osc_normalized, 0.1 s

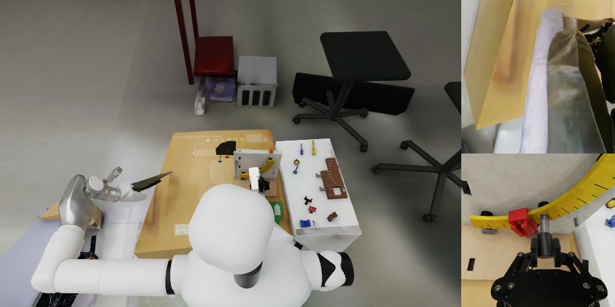R 480 -118 76, 84 -20 -50, -8 -96 25, 19. L 384 417 113, 19 -48 -86, 19 -84 51, 70. Camera -160 33 1250, 56 -1 -83, -4 -100 -1

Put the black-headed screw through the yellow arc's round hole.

[0.004, -0.001, -0.001, 0.000, 0.000, 0.000, 1.00, 0.000, 0.000, 0.000, 0.000, 0.000, 0.000, -1.00]
